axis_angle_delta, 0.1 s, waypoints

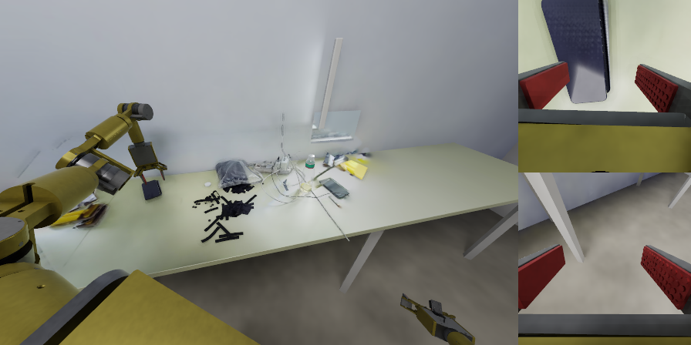R 569 -424 -208, 74 -2 -67, 0 -100 3, 83. L 489 798 61, 0 0 -100, 78 -63 0, 76. Base. Head 24 34. Camera 52 22 597, 76 34 -56, 41 -91 0

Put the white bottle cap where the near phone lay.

right position: 0.0 0.0 0.0; rotation: 0.08 0.99 0.10 0.1
left position: 3.4 -5.1 4.0; rotation: 0.02 0.02 -1.00 12.2; gripper: 6.2
base: 0.0 0.0 -0.1
head: -0.3 0.0
